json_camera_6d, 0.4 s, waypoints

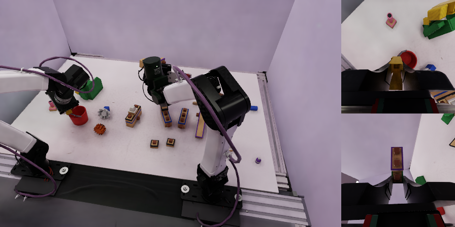R -83 -193 892, 1 -58 82, -11 81 57, 31. L -431 -18 913, -49 12 87, 74 -48 48, 24. Camera 727, 0 -70 -71
{"right": {"position": [-0.083, -0.193, 0.892], "rotation": [0.994, 0.095, 0.057, -0.110, 0.813, 0.572], "gripper": 0.031}, "left": {"position": [-0.431, -0.018, 0.913], "rotation": [-0.470, -0.871, -0.140, 0.737, -0.475, 0.480], "gripper": 0.024}}

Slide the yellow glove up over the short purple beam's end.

{"right": {"position": [-0.083, -0.193, 0.892], "rotation": [0.994, 0.095, 0.056, -0.110, 0.814, 0.571], "gripper": 0.020}, "left": {"position": [-0.429, -0.015, 0.911], "rotation": [-0.470, -0.874, -0.124, 0.737, -0.466, 0.490], "gripper": 0.041}}
